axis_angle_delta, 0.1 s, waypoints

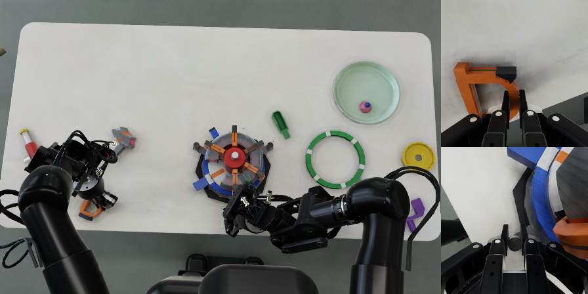R 258 10 47, 21 41 -89, 89 -46 0, 19. L 248 359 23, -32 -7 -95, -34 -92 18, 13. Camera 140 29 1358, 21 1 -98, 5 -100 0

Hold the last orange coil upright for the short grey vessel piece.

right position: -0.4 0.0 -0.2; rotation: -0.08 0.87 0.48 0.5; gripper: 1.8
left position: 0.2 0.0 1.2; rotation: 0.19 -0.84 -0.51 0.8; gripper: 0.0
